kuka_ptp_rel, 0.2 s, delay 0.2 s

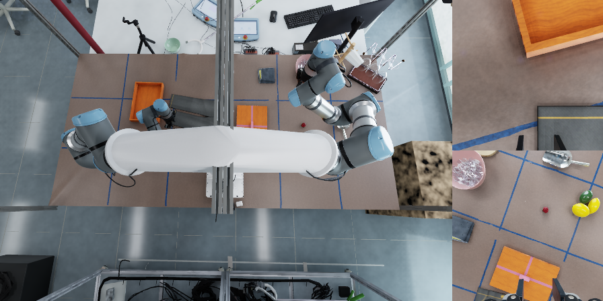R joints 78 -46 136 -167 133 87, 413 -400 510, 0 0 -100, -94 -33 0, 39. L joints -37 -96 -106 -109 -115 -136, 391 386 38, 0 0 -100, 96 -29 0, 40. Camera -175 -30 1576, 23 1 -97, 1 -100 -1

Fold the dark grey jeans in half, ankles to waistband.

R: GRIP(39.6)
L: GRIP(39.2)
